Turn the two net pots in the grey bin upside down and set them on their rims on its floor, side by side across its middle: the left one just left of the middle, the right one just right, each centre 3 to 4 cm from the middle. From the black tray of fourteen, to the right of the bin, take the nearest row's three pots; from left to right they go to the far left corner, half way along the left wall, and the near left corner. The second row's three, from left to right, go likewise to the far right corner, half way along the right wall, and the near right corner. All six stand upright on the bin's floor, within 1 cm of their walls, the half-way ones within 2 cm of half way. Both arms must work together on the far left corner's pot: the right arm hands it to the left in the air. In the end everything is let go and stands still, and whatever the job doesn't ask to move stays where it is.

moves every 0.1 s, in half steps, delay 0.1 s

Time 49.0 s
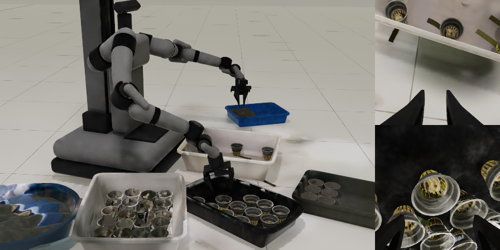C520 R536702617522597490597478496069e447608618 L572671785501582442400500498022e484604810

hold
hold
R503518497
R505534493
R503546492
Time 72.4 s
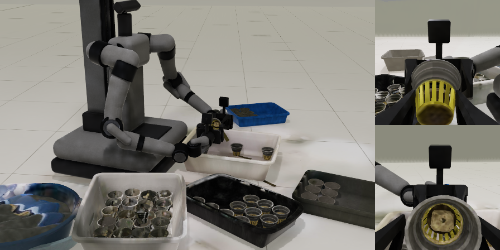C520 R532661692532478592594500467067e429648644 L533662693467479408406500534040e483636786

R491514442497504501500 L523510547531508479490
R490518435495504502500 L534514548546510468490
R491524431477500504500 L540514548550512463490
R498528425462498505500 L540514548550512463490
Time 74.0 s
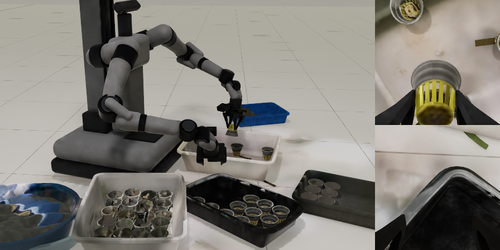C520 R527685640509582556600495492067e434620617 L554681726488597479428506570040e498604797

R504522412442494507500e525464490 L515540518525506484490
R507518409440494506500 L500542500507502498490
R508518407440494506500 L499528502
R510520414442492507500 L498512506
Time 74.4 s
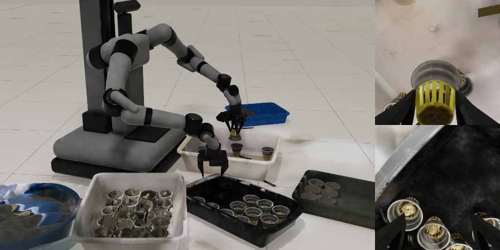C520 R526692621498599512600502502067e439614616 L558688730501600500432501573040e499607794

R509526427447492504500
R508530431452494504500
R509534452472498501500
R508536477492500497500e521508514
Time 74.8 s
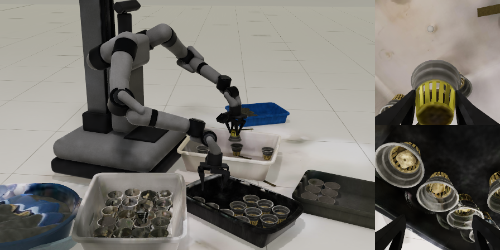C520 R525699607492597476599510505067e444614618 L558689731500600500431500573039e499608794

R511520493e514502507
R511504498
R517494500
R517494500
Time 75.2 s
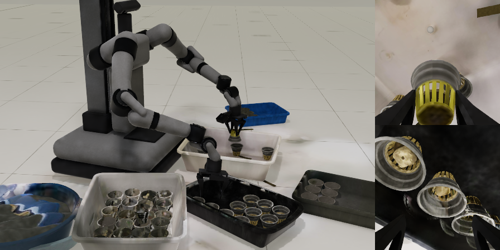C520 R524703604491596474599511505067e446615619 L557689731500600500432500573039e499608794

R513496500
R513496500
R513494498
R513494498
R513494498
R512494496
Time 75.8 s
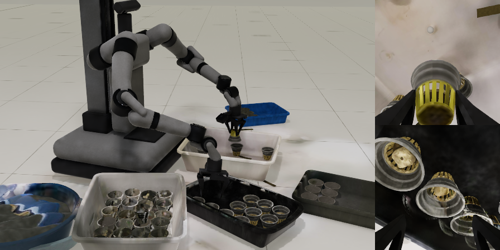C520 R524703605491596474599511505067e446615619 L557689731500600500432500573039e499608794

R509496499
R507496498
R507498498
R507498498
R507498498
R505498498
R505498498
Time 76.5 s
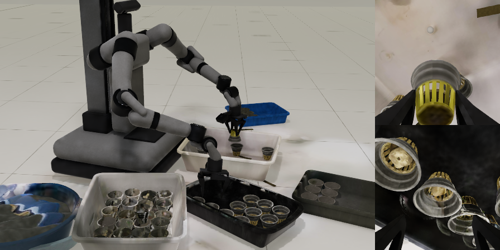C520 R525703605492596474599510505067e446615619 L557689731500600500432500573039e499608794

hold
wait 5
R498512495 L499518497
R493526489 L497536497
R490540486 L492566493
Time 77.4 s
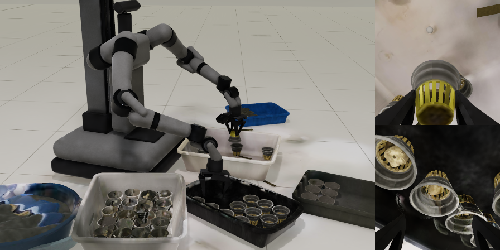C520 R526704604494596474600508505067e446616620 L557691731500600500432500573039e499609793

R490546486 L490584488
R490546492 L485584488
R492538497 L485574488
R497530497 L496554492
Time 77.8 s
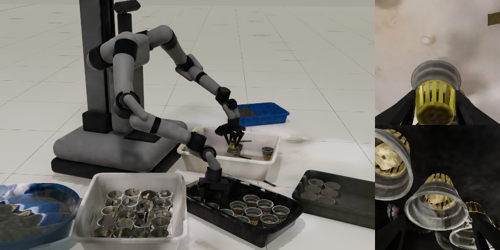C520 R525710601493596474600508505067e448618622 L556704730500600500432500573039e498616790

R497528497 L500542494
R496520499 L500522494
R495512502 L502506494
R496508501499500502460 L504498495
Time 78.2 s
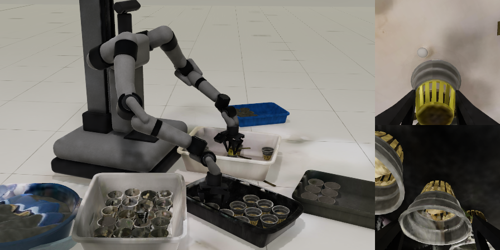C520 R525715600494596474600508505067e450620624 L555713729499600500432499573039e497621786

R496506499499500502460 L505498498
R496506501499500502460 L505498498
R496504501499500502460 L505498498
R497488503499500502460 L505496498
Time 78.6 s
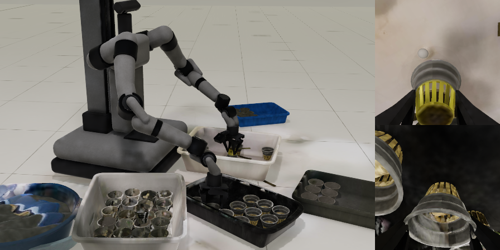C520 R525715599494596474600508505055e450620624 L555713729499600500432500573039e497621786

R497468503 L505498498
R500440506 L505498498
R495420496 L505498498
R495410490 L505496498
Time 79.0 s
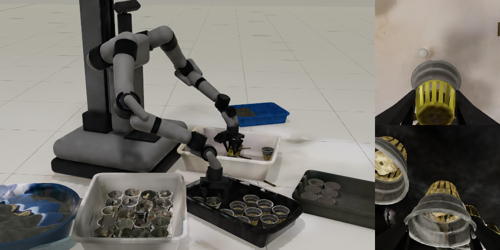C520 R526708602494597475600507506055e448617621 L555713729499600500432500573039e497621786

R493410489 L505496498
R489432490 L504498499
R488450491
R487478495e495472490 L503498499
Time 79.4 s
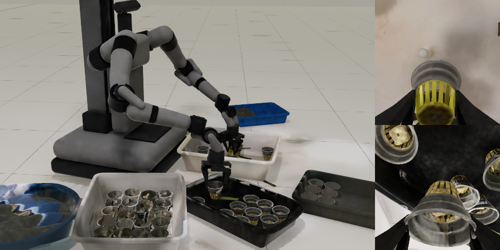C520 R527692601495596474600507506055e444610616 L555713729500600500432500573039e497621786

R487496500e498482495
R492500499 L503498499
R492502493 L504498499
R491502495 L504498499
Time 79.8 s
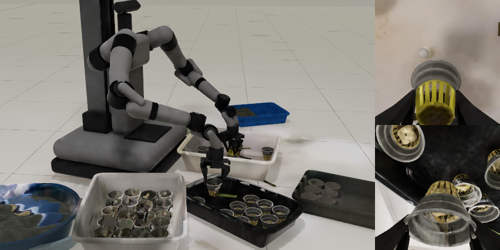C520 R526690602494596474599508507055e444607615 L555713729500600500432500573039e497621786

R491502495
R491502495
R491502495
R491502495
R494502498
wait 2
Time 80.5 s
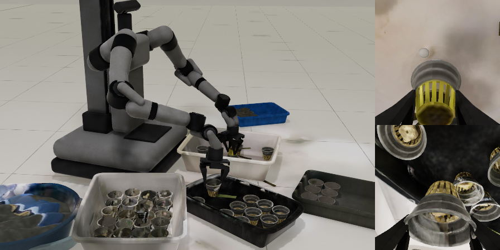C520 R526690601493596474599509506055e444607615 L555713729500600500432500573039e497621786

hold
R495496526500504500490 L501506498
R490494552500508500490 L501514498
R486490591501510503490 L500514500
R482490608502512505490 L497510501
R482488621502514505490e522494510 L497508501
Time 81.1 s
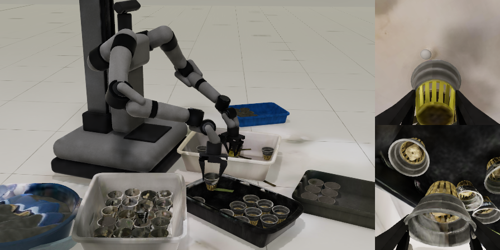C520 R524688612491596474600509497055e444607615 L556715729501600500432500573039e497622785

R485484624501514504490e535490515 L496506501
R490476628501514503490 L495504502500500500523
R501468626501514498490 L497502503500500500523
R497474626500514500490e562490535 L497502503500500500522
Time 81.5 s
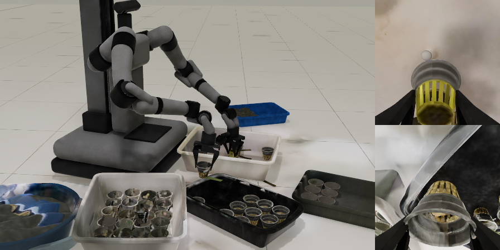C520 R518687636483596476598513485055e449607619 L556715729501600500432501573049e497622785

R488480634501512503490e574482544 L497502501500500500505
R493474630501514503490 L497472501
R500472623500516500490 L497444503
R494476628500514500490 L501432520499494504500
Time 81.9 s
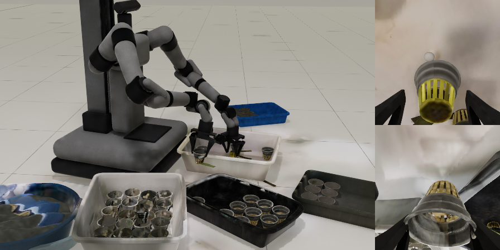C520 R514683660479595478595515473055e462605627 L555712727501600498433502574061e497621786

R488478632501512503490 L510436536497488503500
R498480595502508501490 L516444567488476509500
R503486556 L528442593480466510500
R495494530499504502490 L533442614477460511500
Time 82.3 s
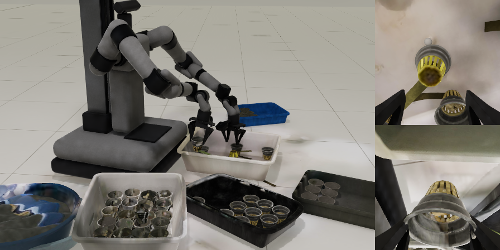C520 R513680682477595481593516466055e475601640 L557699733497599490425505566061e496612794

R492498529499506504490e526474529 L518450615476460515500
R497494537 L518450609474460514500
R508488537498502495490 L522448614476458515500
R510486538 L526446616476458515500
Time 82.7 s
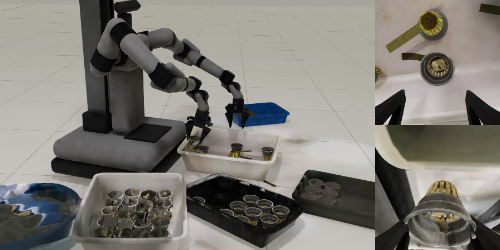C520 R509681686472594482590520462055e479596645 L563687754494595469409508541061e493600804

R508490537499502497490 L526446610474458512500
R501502545501506498490 L525448602474460512500
R499512555501508498490 L521450599476462513500
R498518563502508501490 L516458578481472510500
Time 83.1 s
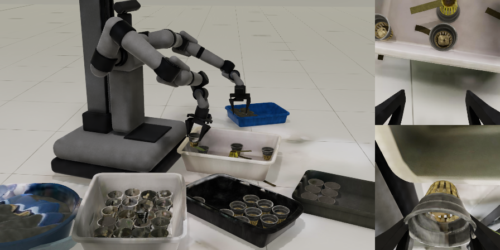C520 R509680693472594482589518457055e484593652 L569677774498586450401504511061e491592808

R495520566502506501490 L512468560485478507500
R495558556502508501490 L504484529492490505500
R496596545501510503490 L500496513
R495614526501510503490e498552559
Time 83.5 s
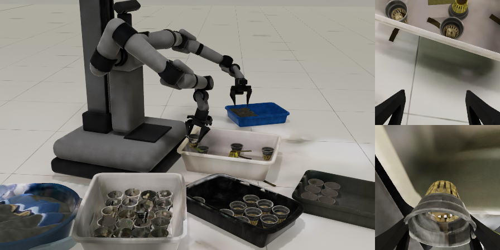C520 R509685703470594484586519452055e486598661 L571671785502582443400501498061e490590808

R495610515502506501490e497538556
R501580515
R505558517503500499490
R498546516
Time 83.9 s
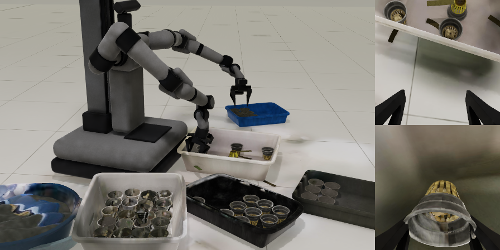C520 R508709703469594485582519446055e485608671 L571671784501582443400500498061e490590808

R501542515
R500524511
R500508511
R501502509
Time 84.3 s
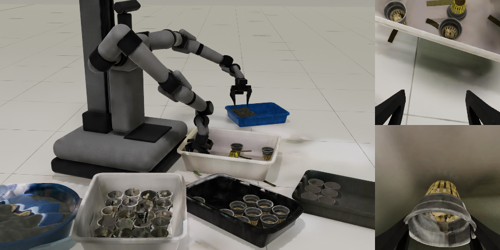C520 R508715704468594485582520446055e484611676 L571671785501582443400500499061e490590808

R501502509
R501502509
R500502511
R501502509
R500502506
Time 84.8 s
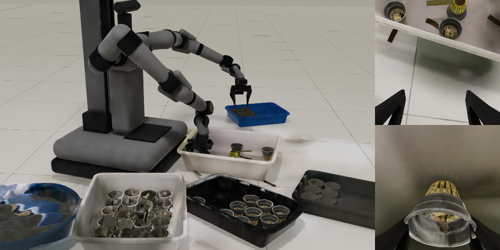C520 R509715705468594485582519447055e484611676 L571671785501582443400500498061e490590808

R499502504
R499500504
R499500504
hold
R499504502
R499504504
R498504506
R498504506
R498502506502500501514
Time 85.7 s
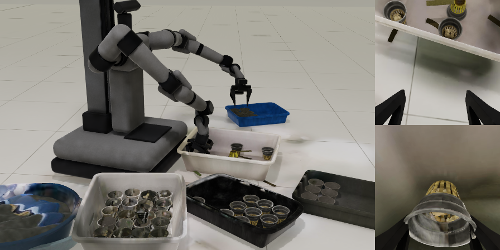C520 R509715705468594485582519447055e484611676 L571671785501582443400500498061e490590808

R498502506502500501508
R498502506502500501507
hold
R506478502
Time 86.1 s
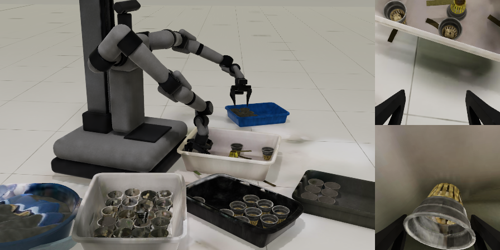C520 R508716706468594486582520447063e484611676 L571671785501582443400500498061e490590808

R511458506
R517446517505488498508
R525446526510480495508
R526460533518464496505e515444501
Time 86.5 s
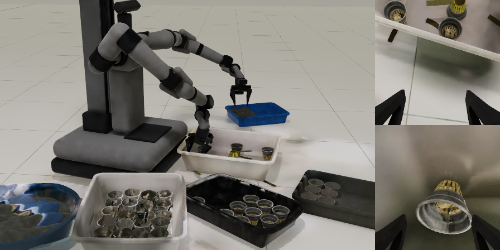C520 R510708710470595488585521453068e486606675 L571671785501582443400500498061e490590808

R528474540525454496500e512446502
R530476545525450494500
R533472557528448493500
R528476551528446493500
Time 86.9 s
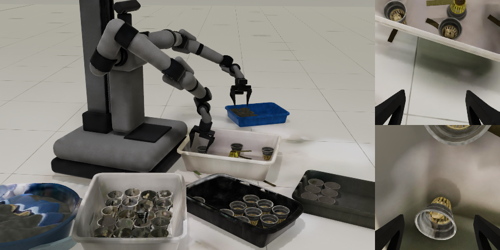C520 R515704718474596496595525480070e488598675 L571671785501582443400500498061e490590808

R530476547528448493500
R530478547526448492500
R529480543525450494500
R527488544525450494500
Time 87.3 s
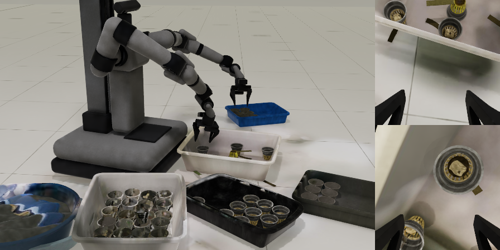C520 R520699732478597510594519528070e488593675 L571671785501582443400500498061e490590808

R529494543524452494500
R511514534514472497500
R492534523506492500500e495540509
R491524514e496530501
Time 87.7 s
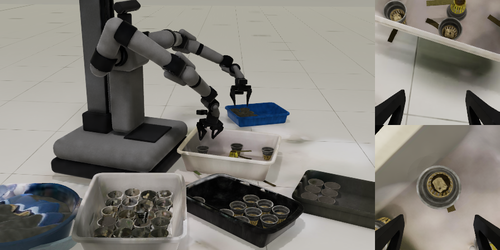C520 R525699738478596516584510553070e488594677 L571671785501582443400500498061e490590808

R496510505
R505498498
R506498496
R506498496
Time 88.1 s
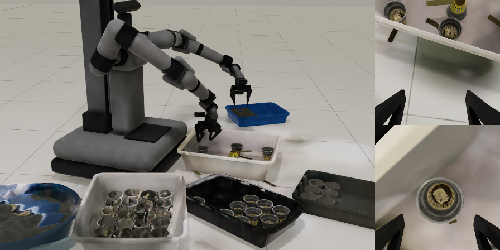C520 R523702740477596518583510555070e488598678 L571671785501582443400500498061e490590808

R505498498
R506498496
R506498496
R506500496
R506500496
R506498496
R506498496
R503498497
R503498497
R503498497
R500514500
R497528501
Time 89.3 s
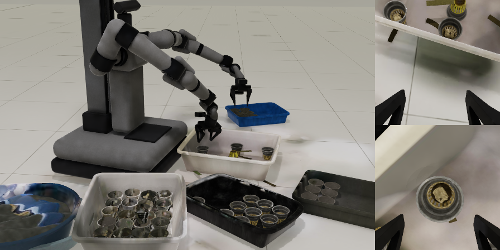C520 R523702740477596517583510554070e487599678 L571671785501582443400500498061e490590808

R492542504
R488544510
R488538515
R491532514
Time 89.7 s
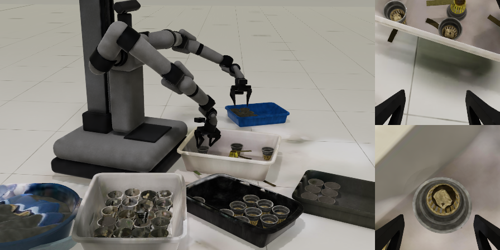C520 R522710739477596516584511553070e486604680 L571671785501582443400500498061e490590808

R494526511
R494524511
R499516508e494522500
R499508508e496516494
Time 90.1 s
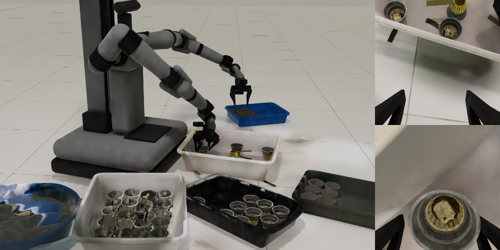C520 R521715740477596516584511554070e485608683 L571671785501582443400500498061e490590808

R498502506502502501460
R496506494497500501460
R499506491498500499460
R498504495498500499460
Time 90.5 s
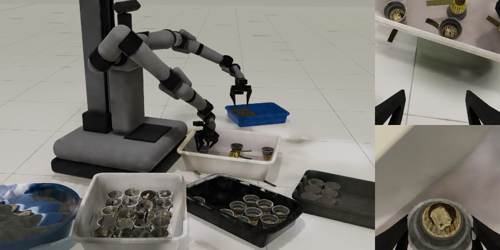C520 R521715743478596518584509554056e484609682 L571671785501582443400500498061e490590808

R498488493498502499460
R499470491
R503442492
R506424489
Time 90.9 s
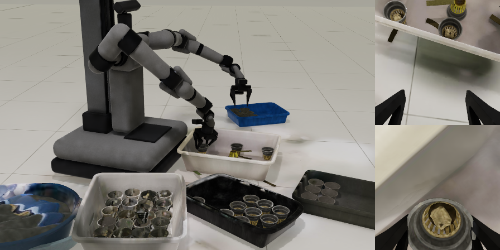C520 R519711743477596518583510554056e485607680 L571671785501582443400500498061e490590808

R508414490
R510412489e511446459
R507432486e506462466
R505454487
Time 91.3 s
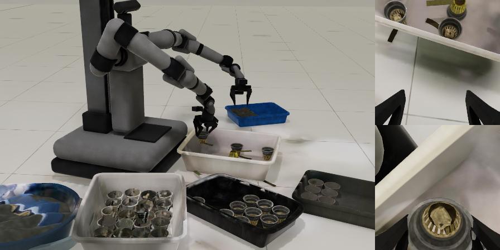C520 R520694744478596518583509554056e488596673 L571671785501582443400500498061e490590808

R503480486
R502494490
R499498496
hold
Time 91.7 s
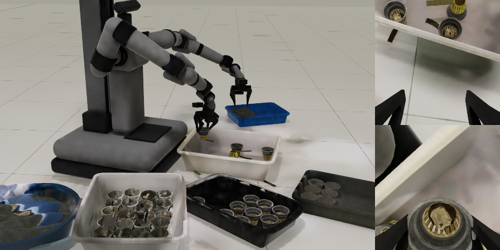C520 R520690742478596517583509554056e488593671 L571671785501582443400500498061e490590808

hold
hold
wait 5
R504490482516508502490 L490498475489502500507
R508480467533516503490 L479498452478506503507
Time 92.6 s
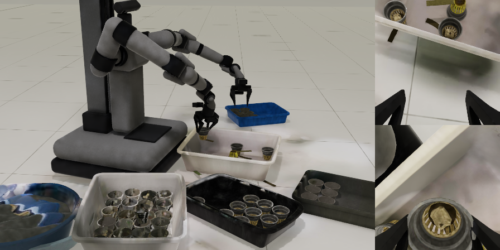C520 R520689742477596519584509554056e488593668 L571671784501581442400500498062e490591808

R522478434544526503490 L464498419464514506500
R524478417550532503490 L451502399456518510500
R522474416554534505490 L445506382451518512500
R513474424555532507490 L442506379448518513500
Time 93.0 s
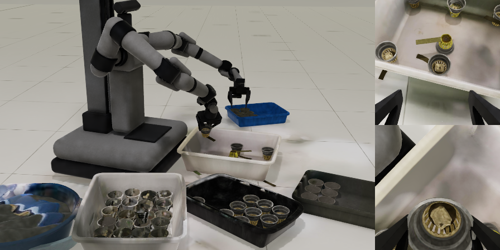C520 R523683731481583552592496540056e482594649 L565669769493565424400498507067e490595808

R513474428556532505490 L444502378447520513500
R513472428556532505490 L444500378447520511500
R511474428556532505490 L446498378447518511500
R513474428555532507490 L449496384447518511500
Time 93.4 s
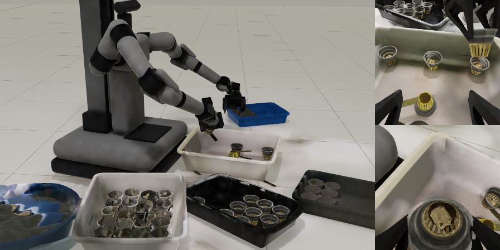C520 R527674718493555583598488517056e469601633 L555669745477533408403495523067e489609803

R512478426554532509490 L449496382445518510500
R508480426555530507490 L449496382445518510500
R506480430555530507490e442564485 L453494389457514508500
R506480432555530507490 L457490395468510507500
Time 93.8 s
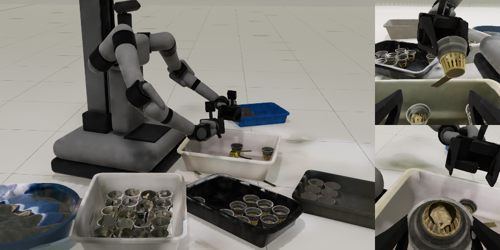C520 R531666704512518598599489490056e459610626 L545668723464498407407499536067e489626793

R502482441549526507490 L467490422483504505500e504514478
R498490452540522506490 L479490446e506496494
R499496474522512504490 L494490476
R496506492506504502490 L508486495
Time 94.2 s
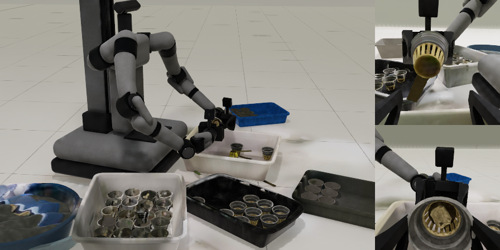C520 R533661693529488595596500471056e451620626 L537668709461485409408498539067e488631788

R497506501 L504494499
R497504501 L503496499
R497504501 L503496499
L503496497
R500504500 L503496497
L503496499
L503496499
L503496499
L503496499
L503496499
L503496499
hold
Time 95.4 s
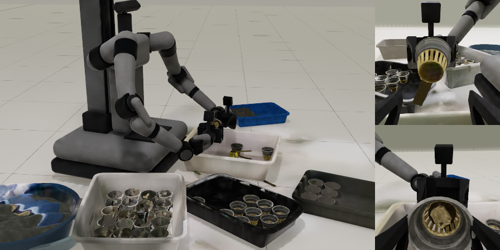C520 R533662692530487595595501470056e450621626 L538667708462486409408499539067e488630788

hold
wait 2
L499494480
L497486463
L487484448
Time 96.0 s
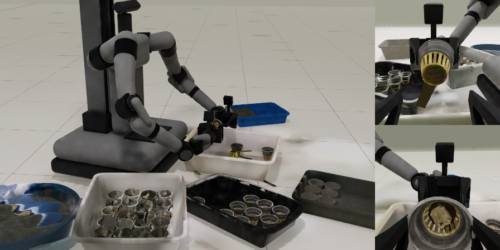C520 R533662692530487595595501470056e450621626 L539665707463486408407500537067e489630788

L481492446
L478498454
L481498459
L485498471502502501460
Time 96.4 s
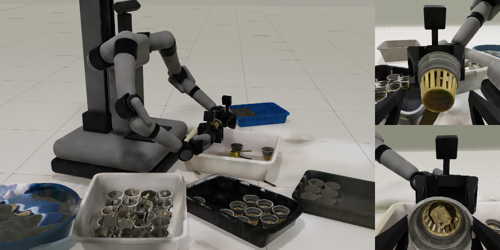C520 R533662692530487595595501470056e450621626 L536663698463487408407501538067e489630787

L491502484502502501460
L496504494501502503460
L497504497501502503460
L498504495501502503460
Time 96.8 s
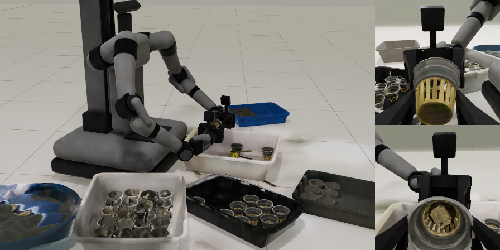C520 R533662692530487594595501469056e450621626 L535663695462487408408501538041e489630787

L498504495501502503460
L498504495
L497504497
L497504497
L497504497
L497504497
L497504497
L497504497
L497502497
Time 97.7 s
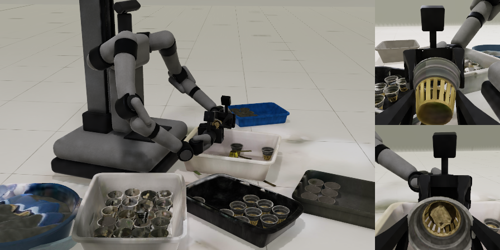C520 R533662691531487594595501469056e450621626 L535663695462487409408501539041e490630787

L496502499
hold
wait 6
R500500500500498500514
R498500499500500500512
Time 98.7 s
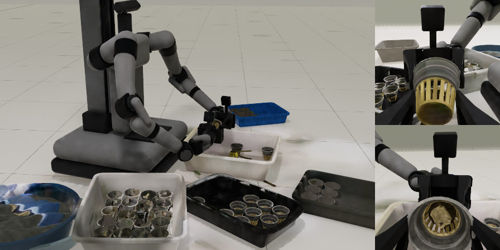C520 R533662691530487594595501469056e450621626 L535663695462487409408500539041e490630787

R500498500500500500511
R504498499 L506498502
R501500479 L512500515502504488490
R495502460 L515502529507510481490
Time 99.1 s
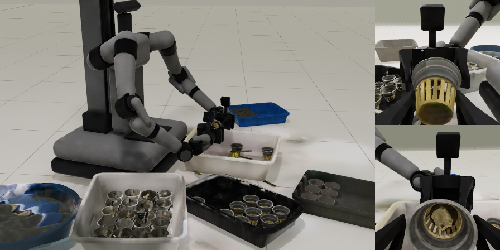C520 R532663692529487595596501471067e450621626 L534664695461487409408499539041e490630787

R490506445498502499500 L524504532513520464490
R494508430496504501500 L529504525518528451490
R492524423478500507500 L531504515519530447490
R492532416462498512500 L526506511519530447490e549464471
